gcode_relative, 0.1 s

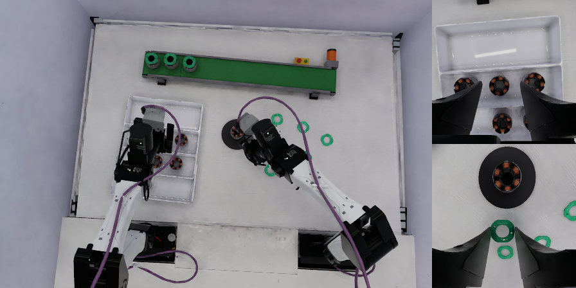R 305 -38 63, 32 40 -86, 72 -69 -5, 39. L 338 273 89, 73 -8 -68, -13 -99 -2, 66. Camera 159 77 1064, 15 1 -99, 5 -100 0

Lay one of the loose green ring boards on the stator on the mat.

T1 G91 G1 X0.5 Y0.5 Z-0.8 A-0.1 B0.1 C-0.2 S0.0
T2 G91 G1 X-0.2 Y0.8 Z-0.5 A-0.1 B-0.1 C0.1 S66.4
